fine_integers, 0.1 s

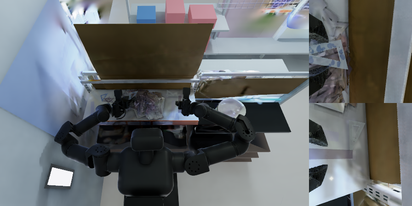R 470 -252 72, 60 -4 -80, -8 -100 -1, 39. L 536 143 49, 77 -28 -57, -18 -96 23, 49. Camera -134 -42 1161, 48 0 -88, 0 -100 0
46992,-25200,7182,29567,-1161,9988,3874,53573,14265,4870,25567,-942,12653,4899

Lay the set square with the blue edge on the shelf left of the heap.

46986,-25196,7168,29578,-1149,9962,3979,53557,14469,4995,25532,-947,12740,4205
